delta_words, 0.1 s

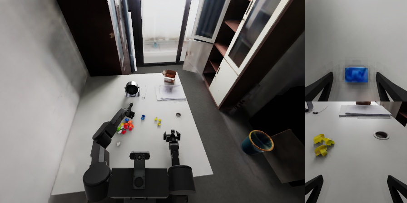R 178 1097 537, -1 36 93, 100 -2 2, 99. L -213 1130 749, 22 88 41, 89 -2 -45, 67. Camera 1158, 1 77 63, 100 -1 0

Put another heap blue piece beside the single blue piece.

L right 3 down 8 away 1 tipleft 1 open 1
